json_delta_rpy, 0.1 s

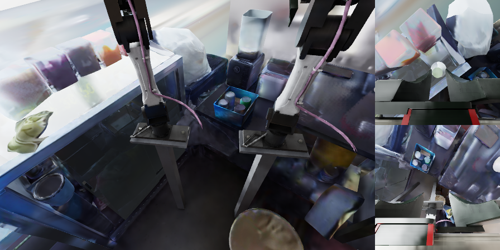R 274 -259 586, 49 -2 -87, -1 -100 1, 70. L 395 379 571, 68 34 -65, 40 -91 -5, 37. Camera -423 -3 818, 65 16 -74, 16 -98 -7

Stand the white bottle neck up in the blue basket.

{"left": {"position": {"x": 1.0, "y": -0.5, "z": 7.9}, "rotation": {"roll": -0.2, "pitch": 0.2, "yaw": -0.1}, "grip": 0.00}}
